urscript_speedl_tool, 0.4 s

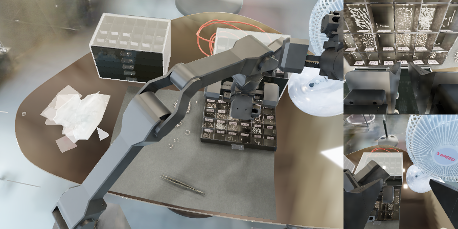R 306 426 430, 13 64 76, 99 0 -17, 85. L 182 652 488, 2 96 27, -99 -2 16, 14. Camera 702, 0 83 56, 100 0 0

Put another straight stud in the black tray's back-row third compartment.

speedl(in_tool([0.000, 0.000, 0.000, 0.00, 0.00, 0.00]), a=5) # right
rq_move(3) # right
speedl(in_tool([0.015, 0.152, 0.004, 0.02, 0.09, 0.09]), a=5) # left
rq_move(214) # left
